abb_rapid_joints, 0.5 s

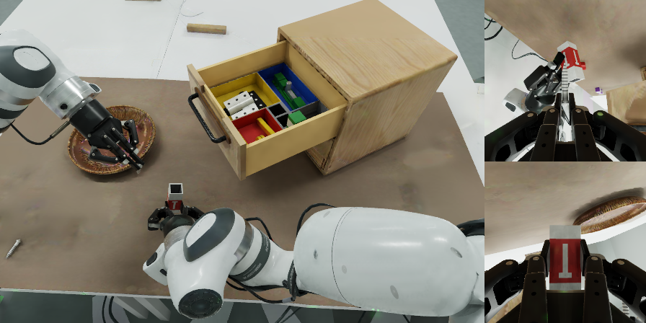R joints 45 9 16 -125 -97 148 -41, 364 187 131, 77 35 -54, -23 93 27, 32. L joints -19 -5 23 -118 -36 81 -52, 410 259 249, -38 -65 -66, 87 -49 -3, 12. Camera -2 -3 862, 57 3 -82, 5 -100 0
T_ROB_R: MoveAbsJ [45.3,9.0,16.2,-125.3,-97.2,147.6,-40.8], vmax, fine, tool0;
T_ROB_R: g_MoveTo 32.5;
T_ROB_L: MoveAbsJ [-18.8,-5.2,23.1,-117.5,-36.3,80.7,-51.7], vmax, fine, tool0;
T_ROB_L: g_MoveTo 11.5;

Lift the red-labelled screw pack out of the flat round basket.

T_ROB_R: MoveAbsJ [44.5,7.0,15.6,-128.1,-99.7,150.7,-38.0], vmax, fine, tool0;
T_ROB_R: g_MoveTo 21.0;
T_ROB_L: MoveAbsJ [-20.8,0.1,21.2,-115.4,-45.7,75.2,-60.3], vmax, fine, tool0;
T_ROB_L: g_MoveTo 1.3;
